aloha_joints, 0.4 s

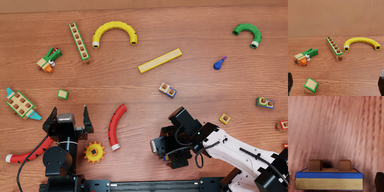R joints 40 80 28 -23 -27 -59, 129 -42 30, -11 50 -86, 98 22 0, 92. L joints 1 2 1 -7 -1 2, 241 258 180, 99 4 -12, 4 -100 -5, 92. Camera 19 24 908, 34 1 -94, -2 -100 -1
[0.020, 0.031, 0.022, -0.117, -0.020, 0.042, 1.00, 0.702, 1.403, 0.490, -0.395, -0.473, -1.032, 1.00]

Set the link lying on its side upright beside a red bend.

[0.020, 0.031, 0.022, -0.117, -0.020, 0.042, 1.00, 0.736, 1.448, 0.468, -0.338, -0.454, -0.991, 1.00]
